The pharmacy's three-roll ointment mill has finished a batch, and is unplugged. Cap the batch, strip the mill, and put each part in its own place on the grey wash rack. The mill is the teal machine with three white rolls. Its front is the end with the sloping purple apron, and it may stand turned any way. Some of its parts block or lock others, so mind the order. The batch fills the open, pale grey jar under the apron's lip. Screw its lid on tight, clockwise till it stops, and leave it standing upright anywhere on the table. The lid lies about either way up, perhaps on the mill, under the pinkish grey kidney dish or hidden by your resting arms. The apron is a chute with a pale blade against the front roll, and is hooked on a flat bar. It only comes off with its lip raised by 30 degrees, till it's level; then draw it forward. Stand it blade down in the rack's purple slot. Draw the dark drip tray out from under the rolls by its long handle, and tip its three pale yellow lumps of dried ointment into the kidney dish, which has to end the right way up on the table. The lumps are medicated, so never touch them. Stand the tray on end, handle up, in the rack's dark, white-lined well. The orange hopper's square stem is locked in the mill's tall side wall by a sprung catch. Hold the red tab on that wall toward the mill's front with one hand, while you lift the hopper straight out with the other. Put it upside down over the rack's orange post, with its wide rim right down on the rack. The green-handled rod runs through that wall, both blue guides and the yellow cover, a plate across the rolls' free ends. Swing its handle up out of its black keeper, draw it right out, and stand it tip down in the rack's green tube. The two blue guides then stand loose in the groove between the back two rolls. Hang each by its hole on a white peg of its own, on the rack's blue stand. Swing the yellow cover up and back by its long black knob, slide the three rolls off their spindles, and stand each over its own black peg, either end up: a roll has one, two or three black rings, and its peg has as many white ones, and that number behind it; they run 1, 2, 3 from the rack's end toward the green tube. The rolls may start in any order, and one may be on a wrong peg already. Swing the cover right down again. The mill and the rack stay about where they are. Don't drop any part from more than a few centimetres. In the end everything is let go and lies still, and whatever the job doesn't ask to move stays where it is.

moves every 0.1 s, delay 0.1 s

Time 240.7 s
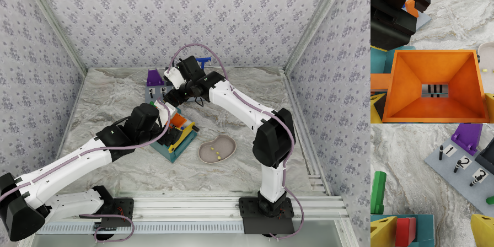C559 R487665383448575542564500577066 L486662348548564560577502436082

R508501508 L499501500500500500460
R508501508 L499501500499500500460
R510500510
R511500511
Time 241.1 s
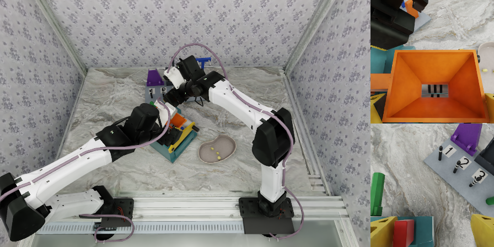C559 R487666384449575542564500577066 L486662348548564560577502436082

R510500508
R511500508
R512500508
R512500508
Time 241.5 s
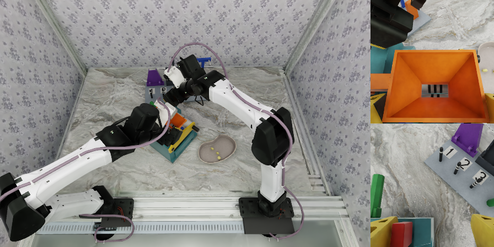C559 R487666385447574541563501578066 L486662348548564560577502436082

R512500507
R512500507
R511500507
R508500504
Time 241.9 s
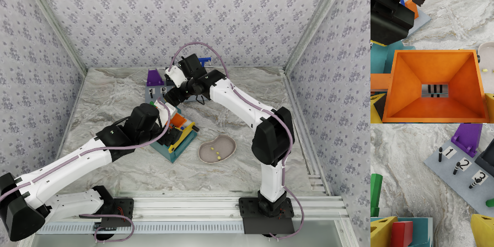C559 R488665386447574541562502578066 L486662348548564560577502436082

R506501502
R505501501
R505501501
R505501501
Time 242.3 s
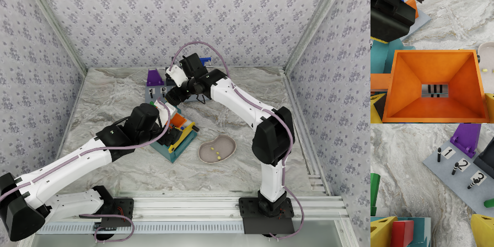C559 R488665386447574541562501578066 L486662348548564560577502436082

R504501501
R504501500
R503501500
R503501500
R503501500
R503501500
R503501500
R503501500
R503501500
R503501500
R503501500
R503501500
R503501500 L500494499
R502501500 L500486499
R502501500 L499479499499500499490
R503501500 L499473500
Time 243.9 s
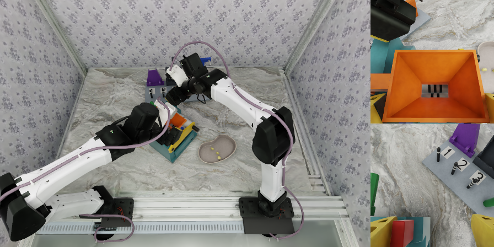C559 R488665386447574541562501578067 L486662348548565559577501436082

R502501500 L499468499
R502501500 L500466499
R502501500 L500466499
R502500500 L500467499
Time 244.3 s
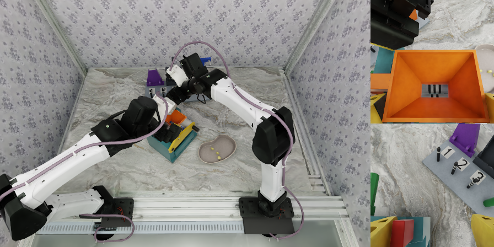C559 R488665386447574541562501578067 L486655348549565558576500435082

L500473499
L500480500
L501485500502499498490
L502485501503499498490
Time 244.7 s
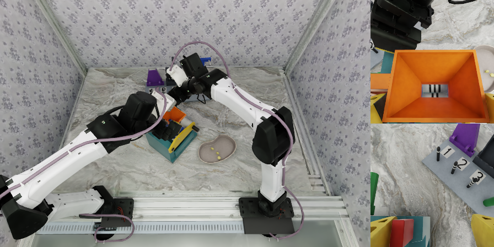C559 R488665386447574541562501578067 L485652348548567557576500435082

L503483502504499497490
L503482503504499497490
L504483503504499496490
L503488502503499497490
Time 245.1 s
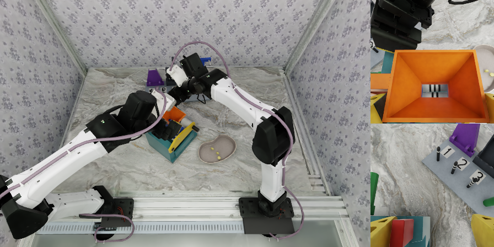C559 R488665386447574541562501578067 L485650348548566557576500435082

L501494501
L500496501
L500496501
L500496501
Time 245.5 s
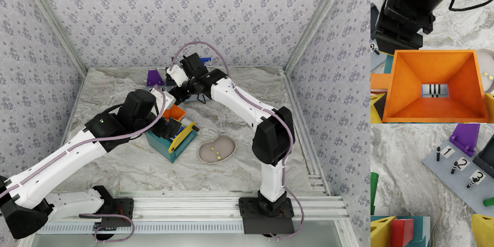C559 R488665386447574541562501578067 L485649348548566558577499436082

L501496501
L501496500
L501496500
L502496500
L502496500
L501497500
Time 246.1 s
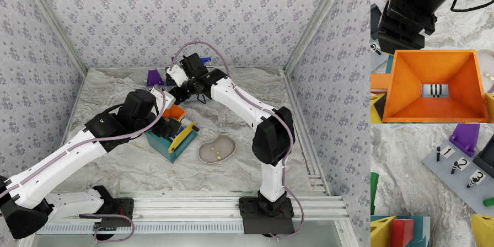C559 R488665386447574541562501578067 L485649348548565559577500437082

L501498500
hold
hold
hold
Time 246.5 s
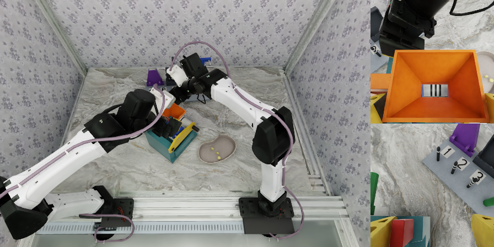C559 R488665386447574541562501578067 L486648349549564559577500437082

hold
L497486497499501498490
L494472494498501494490
L493470493498501494490
R497500497 L490468490496501493490
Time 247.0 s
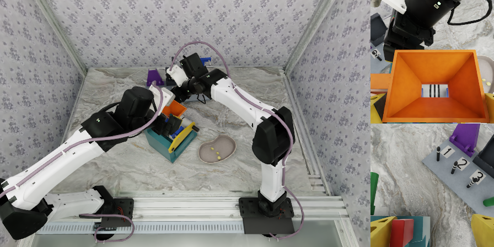C559 R488665386447574541562501578067 L486639348553559561577497436082

R494500493 L487473490493502494490
R491500490 L486472490491502493490
R492501489 L489484490491502496490
R496496487 L492484489490503495490
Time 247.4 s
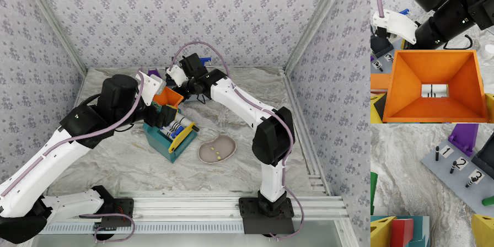C559 R489665386449575542563499577067 L483626348559553562576490436082

R499491485 L492482490489504494490
R503487483 L491473493489503491490
R501487484500498502500 L495485495490503494490
R501483485500498504474 L499490497488504494490
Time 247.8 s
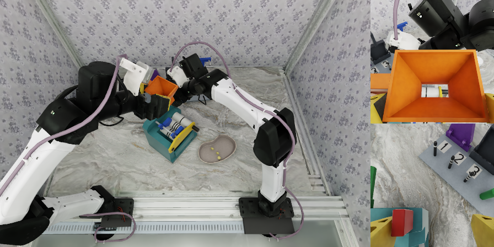C559 R491665384452577542565499576067 L480612346565546561574481436082

R501479486501497505474 L500491499486505493490
R506475488502498505485 L498481503487504491490
R510475494503500504500 L500488500489504493490
R509479495504501507500 L502487501489505491490
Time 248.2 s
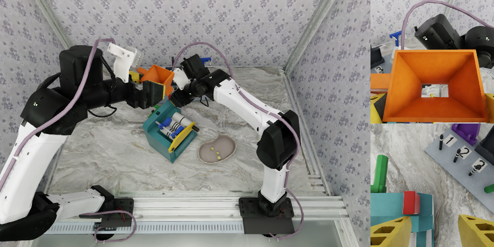C559 R494663381453578541565500576042 L479604348569542559572472436082

R494487485503497511500 L504487506487505489490
R483494476502493513500 L503481512487504487490
R484492474503494518500 L506479517487505485490
R488486473505495522500 L508479519486506483490
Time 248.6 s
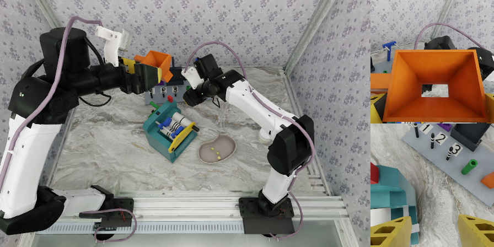C559 R506664380460580545571496570042 L478593350575534557567461436082

R488482476506496524500 L508485518487506485490
R491477479507497527500 L510488522487506485490
R491477480508496530500 L512487525489505484490
R496481477506496530500 L512483530491505483490
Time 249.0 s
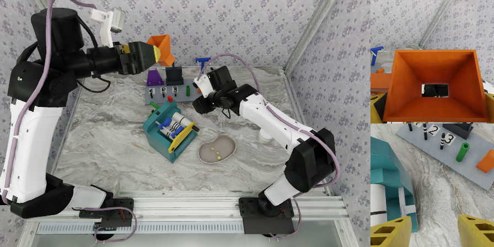C559 R517667373458575551578500563042 L480585357581526552557444439082

R498478478506496531500 L513484534493504482490
R498474481506495532500 L513485537493504481490
R498473482506494532500 L514487537494503481490
R500470484506494532500 L516491540494504481490
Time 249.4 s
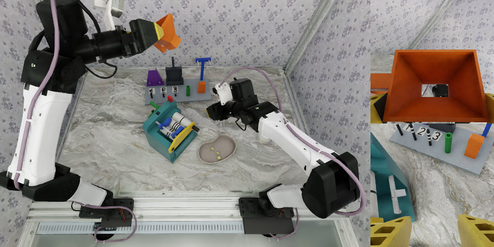C559 R531668368454567558584512553042 L484579365585514550545432442082

R500468485506493531500 L518496544493504481490
R499467486506492530500 L518502545492504482490
R498463489505491529500 L519508548491503483490
R498460490505490529500 L519511547491503483490
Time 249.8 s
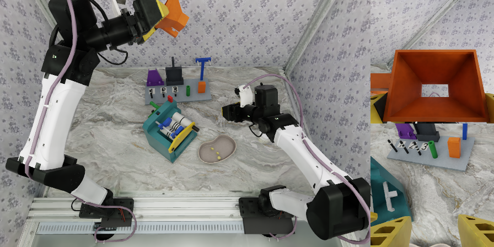C559 R544664367450557565586527542042 L488574375587499549531423444082

R498458491505490528500 L520511545492503483490
R495453492505490527500 L520514544492502483490
R492450492506489525500 L522516542492502483490
R492445494506489524500 L524519542492502483490
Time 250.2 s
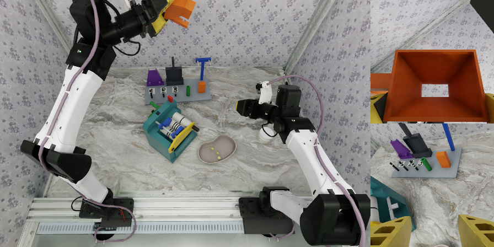C559 R554658368448549570585540534042 L493574385587488548517417448082

R484449494507487520500 L517518534494501488490
R481444494508487518500 L517521534493500488490
R480443494507488518500 L518523533493499487490
R485437496507490518500 L522525536492500485490
